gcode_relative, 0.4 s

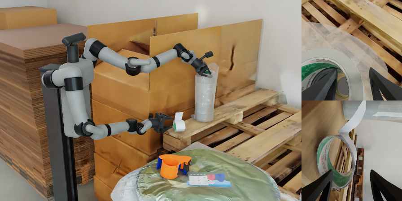R 474 199 62, 72 68 -13, 9 9 99, 52. L 637 434 295, 71 26 -65, 33 -94 -2, 45. Camera 1008 -1587 874, -32 88 -34, 94 35 0

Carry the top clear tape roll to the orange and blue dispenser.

T1 G91 G1 X-1.6 Y-1.5 Z0.0 A0.0 B0.0 C0.0 S51.6
T2 G91 G1 X0.0 Y0.3 Z-0.3 A0.0 B0.0 C0.0 S46.3
